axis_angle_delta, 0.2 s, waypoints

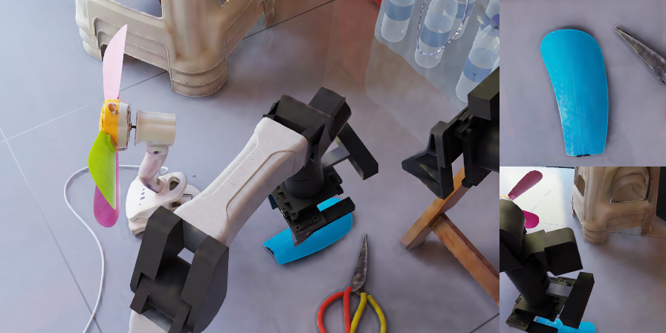R 321 -239 300, 71 58 -39, 63 -78 -1, 73. L 355 -68 85, 5 -17 -98, -94 -35 1, 74. Camera -136 33 946, 57 -5 -82, -9 -100 0

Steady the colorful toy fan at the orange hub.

right position: 0.2 0.0 0.2; rotation: 0.40 -0.23 0.89 1.2; gripper: 7.4
left position: 0.0 -0.4 -1.0; rotation: 0.71 0.11 0.70 4.2
